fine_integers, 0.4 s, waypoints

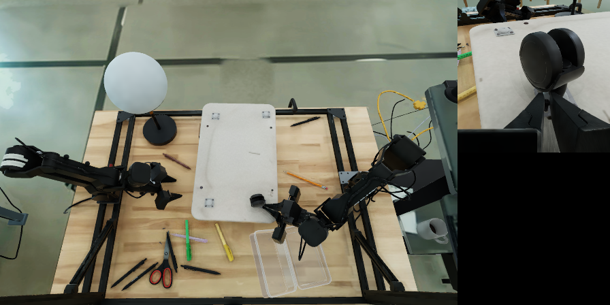R -79 -116 114, 41 85 -32, 91 -42 2, 4. L 21 214 32, 10 -78 -62, 86 38 -35, 80. Camera -315 0 1023, 44 1 -90, -1 -100 -1
-7876,-11564,11448,-18088,-11670,-13122,443,2101,21367,3178,11605,21547,-9690,7980

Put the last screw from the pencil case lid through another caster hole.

-7851,-12069,11375,-18129,-11702,-13092,0,2109,21373,3171,11609,21541,-9680,7980
